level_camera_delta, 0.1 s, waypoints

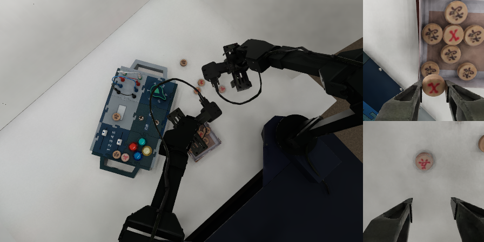R 176 818 290, 0 100 0, -27 0 96, 40. L 13 821 90, 0 100 0, 59 0 -81, 24. Camera 904, 0 99 17, 100 0 0

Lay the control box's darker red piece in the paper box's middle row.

R500500500500500500501 L501512491499501500495
